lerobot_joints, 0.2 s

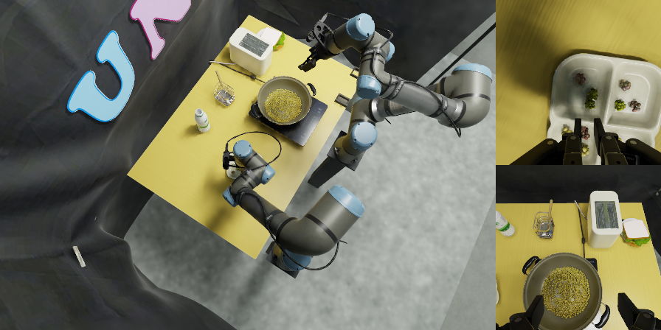R joints -73 -55 -111 -78 83 15, 379 -363 414, 47 0 -88, 1 -100 0, 87. L joints -103 -98 -126 -48 90 -42, 395 79 51, 0 0 -100, 49 -87 0, 18. Camera 196 374 1440, 13 -22 -97, -85 -53 1
{"right_j1.pos": -72.6, "right_j2.pos": -54.8, "right_j3.pos": -111.5, "right_j4.pos": -77.6, "right_j5.pos": 82.8, "right_j6.pos": 15.1, "right_grip.pos": 100, "left_j1.pos": -102.5, "left_j2.pos": -97.5, "left_j3.pos": -126.1, "left_j4.pos": -47.9, "left_j5.pos": 89.6, "left_j6.pos": -42.2, "left_grip.pos": 20}

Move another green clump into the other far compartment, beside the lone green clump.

{"right_j1.pos": -72.6, "right_j2.pos": -54.8, "right_j3.pos": -111.5, "right_j4.pos": -77.6, "right_j5.pos": 82.8, "right_j6.pos": 15.1, "right_grip.pos": 100, "left_j1.pos": -102.2, "left_j2.pos": -98.9, "left_j3.pos": -124.5, "left_j4.pos": -48.3, "left_j5.pos": 90.0, "left_j6.pos": -31.9, "left_grip.pos": 21}
